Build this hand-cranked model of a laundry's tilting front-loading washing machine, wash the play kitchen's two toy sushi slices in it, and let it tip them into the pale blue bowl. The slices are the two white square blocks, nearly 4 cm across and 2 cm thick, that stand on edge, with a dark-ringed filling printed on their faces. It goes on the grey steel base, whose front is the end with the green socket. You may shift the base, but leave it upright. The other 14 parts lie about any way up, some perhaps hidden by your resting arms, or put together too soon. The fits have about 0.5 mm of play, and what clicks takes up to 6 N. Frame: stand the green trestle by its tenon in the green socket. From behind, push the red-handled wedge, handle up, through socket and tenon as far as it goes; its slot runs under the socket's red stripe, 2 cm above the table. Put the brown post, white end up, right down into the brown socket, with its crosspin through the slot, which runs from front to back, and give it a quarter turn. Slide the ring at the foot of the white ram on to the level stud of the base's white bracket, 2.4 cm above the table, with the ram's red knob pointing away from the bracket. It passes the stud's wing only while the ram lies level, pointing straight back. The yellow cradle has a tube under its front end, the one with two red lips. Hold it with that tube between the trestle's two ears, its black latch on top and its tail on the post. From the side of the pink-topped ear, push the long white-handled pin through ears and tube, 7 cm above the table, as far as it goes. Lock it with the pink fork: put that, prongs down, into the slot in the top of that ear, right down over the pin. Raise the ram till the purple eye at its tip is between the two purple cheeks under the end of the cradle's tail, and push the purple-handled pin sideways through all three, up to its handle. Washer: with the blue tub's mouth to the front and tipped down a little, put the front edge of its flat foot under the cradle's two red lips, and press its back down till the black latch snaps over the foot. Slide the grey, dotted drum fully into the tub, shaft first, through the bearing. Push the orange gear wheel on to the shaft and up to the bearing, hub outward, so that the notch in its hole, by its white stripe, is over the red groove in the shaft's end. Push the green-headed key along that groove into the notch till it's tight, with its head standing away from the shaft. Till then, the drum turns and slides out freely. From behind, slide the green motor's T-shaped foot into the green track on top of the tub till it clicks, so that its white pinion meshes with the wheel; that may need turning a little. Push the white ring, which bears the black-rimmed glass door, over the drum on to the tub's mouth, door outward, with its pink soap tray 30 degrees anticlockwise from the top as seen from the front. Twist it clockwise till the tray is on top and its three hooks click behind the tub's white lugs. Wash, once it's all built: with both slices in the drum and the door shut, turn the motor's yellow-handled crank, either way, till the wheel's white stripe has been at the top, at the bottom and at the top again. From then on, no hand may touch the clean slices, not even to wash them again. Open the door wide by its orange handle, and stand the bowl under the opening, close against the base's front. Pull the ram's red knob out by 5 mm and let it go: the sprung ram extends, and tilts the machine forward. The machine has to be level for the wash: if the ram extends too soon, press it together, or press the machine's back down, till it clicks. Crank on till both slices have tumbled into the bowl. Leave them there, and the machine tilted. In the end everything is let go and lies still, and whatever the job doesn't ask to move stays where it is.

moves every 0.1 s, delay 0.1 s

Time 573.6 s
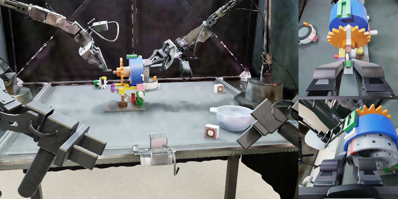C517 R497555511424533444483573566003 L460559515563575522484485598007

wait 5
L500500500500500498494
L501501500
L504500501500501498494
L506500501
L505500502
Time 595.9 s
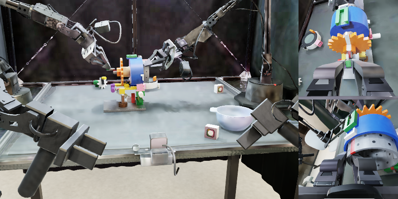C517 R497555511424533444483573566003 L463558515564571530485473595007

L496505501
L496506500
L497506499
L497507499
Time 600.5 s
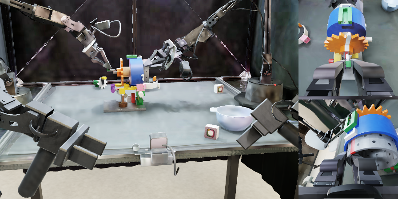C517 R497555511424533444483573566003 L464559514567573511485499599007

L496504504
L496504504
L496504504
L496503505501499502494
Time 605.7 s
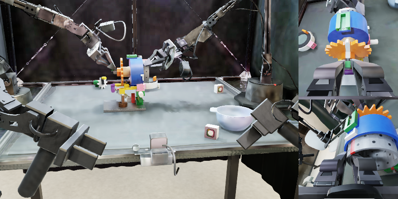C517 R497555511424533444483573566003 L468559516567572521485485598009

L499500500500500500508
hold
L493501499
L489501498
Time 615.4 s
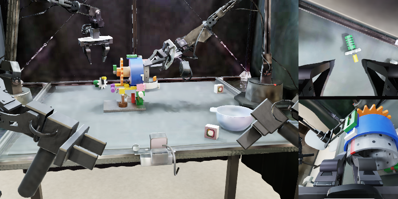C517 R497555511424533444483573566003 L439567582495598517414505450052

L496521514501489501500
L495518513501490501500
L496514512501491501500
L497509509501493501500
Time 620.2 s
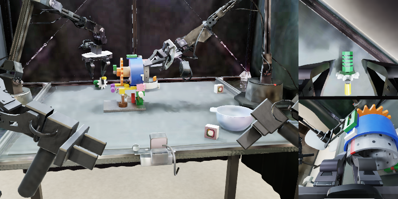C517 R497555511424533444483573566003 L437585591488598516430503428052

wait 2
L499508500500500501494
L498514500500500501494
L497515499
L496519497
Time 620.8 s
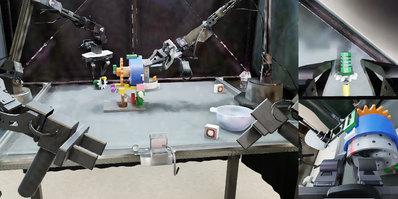C517 R497555511424533444483573566003 L437585593489598518430505429047

L495524496497499502500
L495522495497499502500
L494522496497500502500
L494522496497500502500
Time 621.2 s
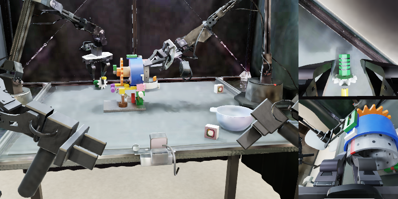C517 R497555511424533444483573566003 L437587593489598519430506429047

L494521495497500502500
L495520494497500502500
L495520494497500502500
L494520494497500502500
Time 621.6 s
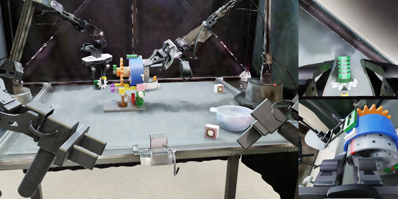C517 R497555511424533444483573566003 L437589594489598519430506429047

L494519495497499502500
L495516495497499502500
L496513494497500502500
L496512494497500502500
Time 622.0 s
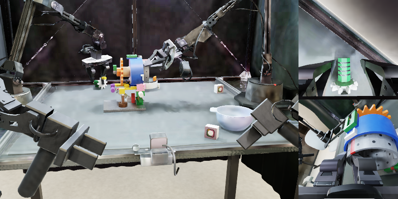C517 R497555511424533444483573566003 L436591594489598519430507428047

L496512494497500502500
L496512494497500502500
L496512494497500502500
L496512494497500502500
L497511495497500502500
L498507497
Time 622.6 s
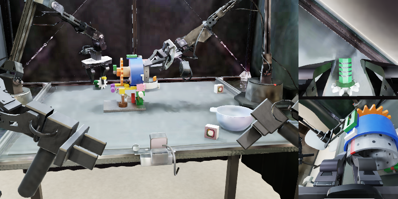C517 R497555511424533444483573566003 L436592594488598518430505428047

L498506497
L499504498
L499505497
L499504498
L499503498
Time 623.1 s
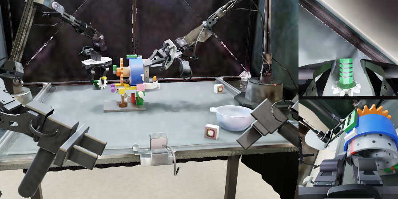C517 R497555511424533444483573566003 L436593593488598517430504428047

L499503498
L499503498
L499503498
L499503498
L499503498
L499503498
L499503498
L499503498
L499503498
L499503498
L499503498
L499503498
L499503498
L499503498
L499503498
L499503498499500500460
L499503498499500501460
L499503498499500500468
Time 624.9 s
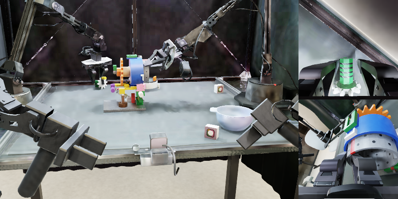C517 R497555511424533444483573566003 L436593593488598517430504428029

L499503498499500500477
L499503498500500500477
L500503498499500501477
L500503498
L500503498
L500503498
L500503498
L500503498
L500503498
L500503498
L500503498
L500503498
L500503498
L501503498
L500503498
L500503499
L500503498
L500503499
L500503498
L500503499
L501503499
L500503499
L500503499
L500503499
L500503499
L501488499500500500490
L501474500501500499490
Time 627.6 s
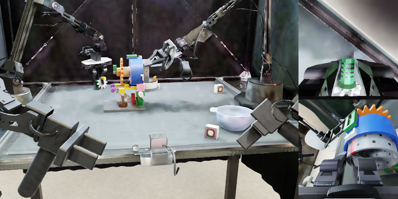C517 R497555511424533444483573566003 L435593593487598516431503428024

L505464492500507499490
L511455486501513498490
L515458480501518498490
L518466475500520498490
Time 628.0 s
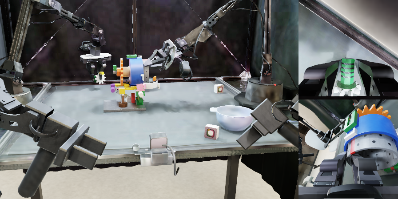C517 R497555511424533444483573566003 L435585590488598515425501434024

L517474472499521498490
L516476471499521498490
L515477472500521498490
L515477472500521498490
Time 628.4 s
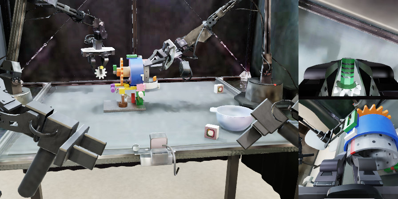C517 R497555511424533444483573566003 L441578581492598516411500455024

L515477472500521498490
L514478472500520498490
L514479472500521498490
L514479472501521498490
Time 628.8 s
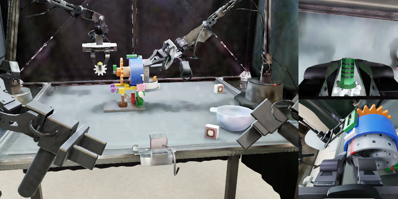C517 R497555511424533444483573566003 L445571572497599516402500479024

L514479472501521497490
L514479472501521497490
L514480472501521497490
L514480472501521497490
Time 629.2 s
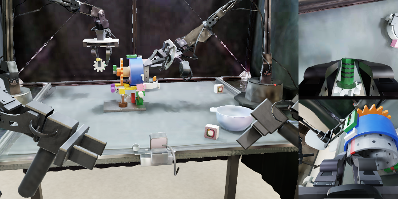C517 R497555511424533444483573566003 L449566563502599516400502504024

L514480472501521497490
L513480473501521497490
L513481473502521497490
L513481473502521497490
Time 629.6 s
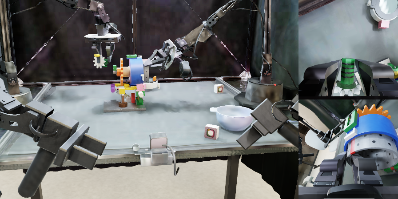C517 R497555511424533444483573566003 L453560554508598516404503529024

L514481473502521496490
L515479474502521496490
L514480474503520496490
L513481473503521496490
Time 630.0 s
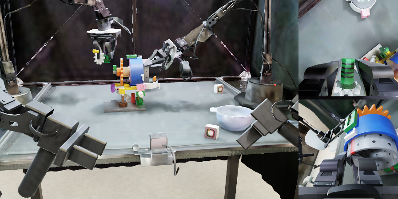C517 R497555511424533444483573566003 L458554546515598515415505552024

L513481473503521496490
L512482473502521496490
L512483473502521496490
L513482473502521496490
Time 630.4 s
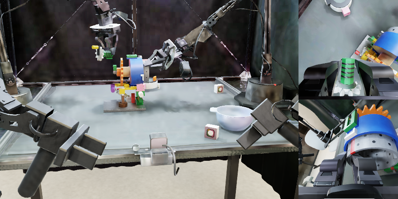C517 R497555511424533444483573566003 L461549537521597513431505572024

L514481473503521496490
L515480474503521495490
L516478474504521494490
L516477474504520494490
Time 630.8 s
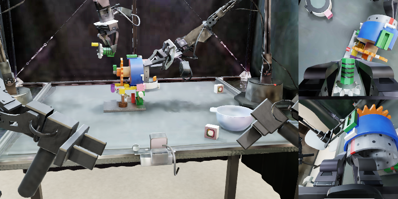C517 R497555511424533444483573566003 L465545529525596510451504587024

L515477475503520494490
L515478475503519494490
L516485479503517495490
L517492481502515496490
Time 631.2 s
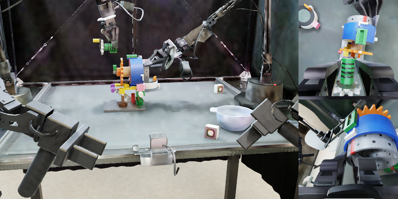C517 R497555511424533444483573566003 L469540520531595507474501597024

L514495487501510497490
L511501493500506497490
L510504496500503498490
L509506497500503498490
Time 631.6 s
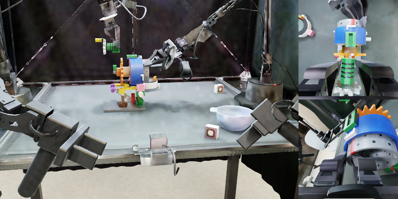C517 R497555511424533444483573566003 L472540518533594505482501598024

L506506497
L505506497
L506507497
L506507497
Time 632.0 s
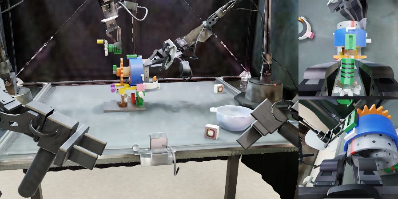C517 R497555511424533444483573566003 L473542518534594505483501599024

L506506497
L505502496500501499490
L504499497500501498490
L503499496
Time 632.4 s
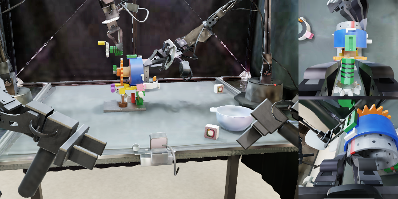C517 R497555511424533444483573566003 L474543518534594505483500599024

L502499497
L502499497
L502499497
L503499497
L503499496
L502499497
L502499497
L502499497
L502499497
L501499497
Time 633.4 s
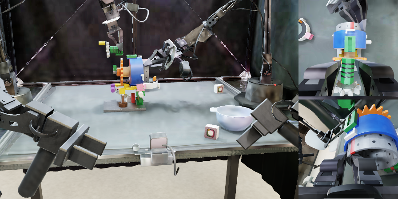C517 R497555511424533444483573566003 L474543518535594505484501599024

L501499499
L500499499
hold
L501498499
hold
L500498499
L501498500
hold
L501498500
L501498500
L501498500
L501498500
L501498500
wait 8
R499501500498500499497 L500499500
R499501501496500499497 L501501500
R499500501494500499497 L502504500
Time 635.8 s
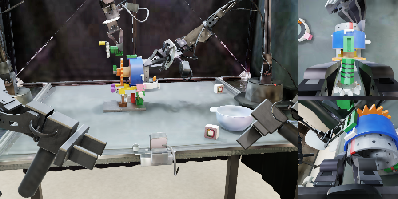C517 R497555511424532444483574565003 L474543517535593505484501599024

R499499502494500499497 L503507500499499500490
R499499501496500499497 L502508500
R499500501495500498497 L501509500
R499499501495500498497 L500510500
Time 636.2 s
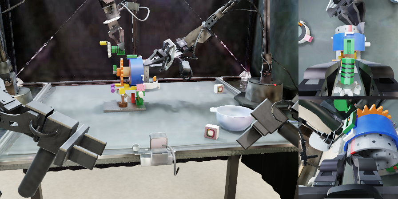C517 R497555512424530442484577561003 L476542517537593505484501599024

R499499502494500499497 L501509500
R499499501494500499498 L501510500499499502490
R499498502493500499497 L503509501
R499498502493500498497 L504507501500499501490
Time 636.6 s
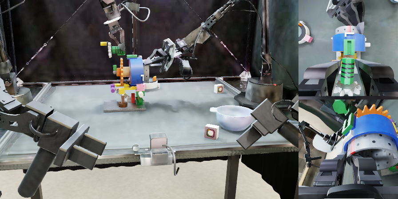C517 R497554512424527441485581556003 L476543517537593505484501599024

R499499502496500499497 L502506500
L500506499
L499506500
L499505500
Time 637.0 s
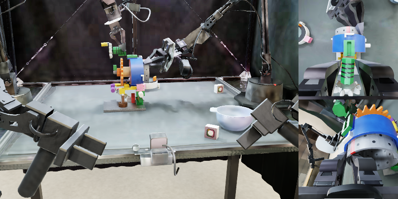C517 R497554512424525440485583553003 L477543517538592505484501599024

L499505500
L498506500
L498506500
L499505500
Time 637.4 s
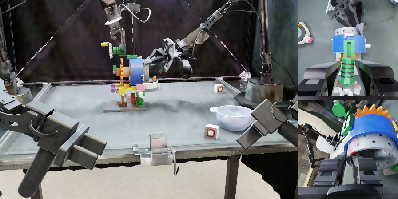C517 R496554512424525440485584553003 L477543517538592505484501599024

L499505500
L498506500
L499505500
L499505500
L498506500
L498506500
L498506500
L499505500
L499505500
L499506500
L499505500
L499505500
L499505499
L499506500
L499505500
L499505500
L499505500
L499505500
L499505500
L499505500
L499504500
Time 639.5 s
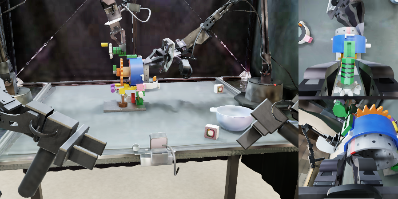C517 R496554513424525440486584553003 L477544518537593506483501599024

L499502500
L499502500
L499502500
L499502500
L499502500
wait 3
L499501499
L499499499500499499490
L498501499
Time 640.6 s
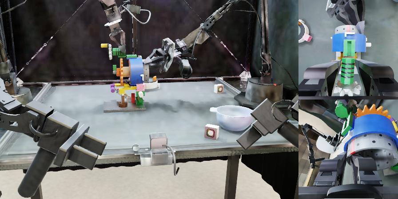C517 R496554513424525440486584553003 L476545517536593505482501598024

hold
L500498500
L501498500
hold
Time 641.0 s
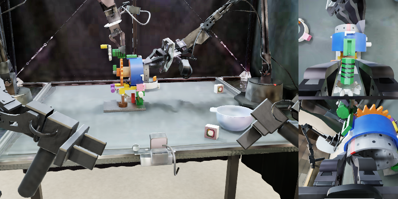C517 R496554513424525440486584553003 L476545517536593505482501598024

hold
L502499500
L504499500
L504499500
L504498500
L505498500
L505497500
L506498500
L506497500
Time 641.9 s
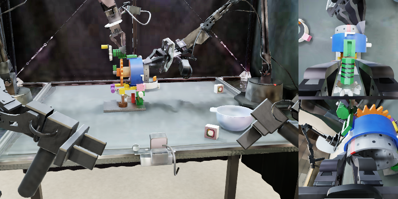C517 R496554513424525440486584553003 L477545518536593505482501598024

L506498500
L506497500
L506497500
L506497500
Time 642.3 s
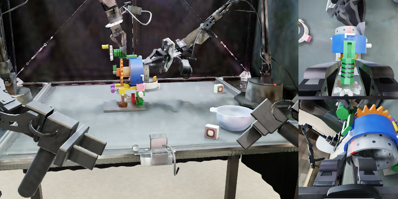C517 R496554513424525440486584553003 L477545518536593505482501598024

L507497500
L507497500
L508497500
L508497500
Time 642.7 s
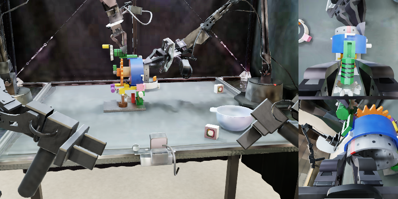C517 R496554513424525439485584552003 L477545518536593505482501598024

L507497500
L507497500
L507497500
L507497500
L507497500
L507497500
L507497500
L507497500
L507497500
L507497500
L507497500
L507497500
L507497500
L507497500
L507497500
L507497500
L507497500
L506496500
L504495499500501497490
L504495499
L504495499
L505495500
L506494500
L506494500
L505494500
L505494500
L505494500
L505495500
L505495500
L505495500
L505495500
L505495500
L504495500
L504495500
L504495500
L504495500
L504495500
L504495500
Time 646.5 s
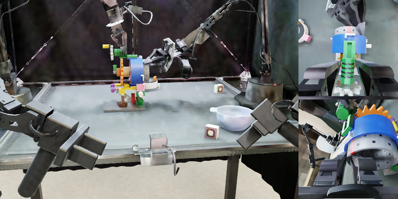C517 R497554513424525439485584552003 L478545518536593505482502598024

L504495500
L504495500
L505495500
L504495500
L504493500
L505491500
L505492500
L505493500
L505493500
L504493500
L504492500
L504491500
L504491500
L504491500
L504492500
L504493500
L504493500
L504493500
L504492500
L504492500
L504493500
L504493500
L504493500
L504493500
L504493500
L503493500
L503493500
L503493500
L503493500
L503494500
L504493500
L503493500
L503493500
L504491500
L505488500501500497490
L505490500
L505492500
L505495500501500498490
L506496500
L506494500
L505492500
L504493500
